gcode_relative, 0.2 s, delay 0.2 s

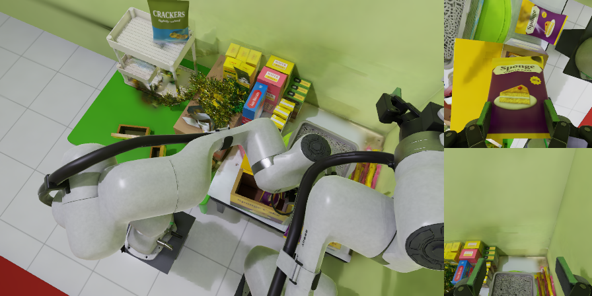R 370 -290 741, 91 0 -42, 0 -100 0, 91. L 258 -154 299, 4 0 -100, -93 -36 -3, 72. Camera -68 -78 1239, 35 17 -92, 43 -90 0

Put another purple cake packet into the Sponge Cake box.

T2 G91 G1 X1.3 Y10.0 Z-0.6 A0.4 B0.2 C-3.3 S71.5
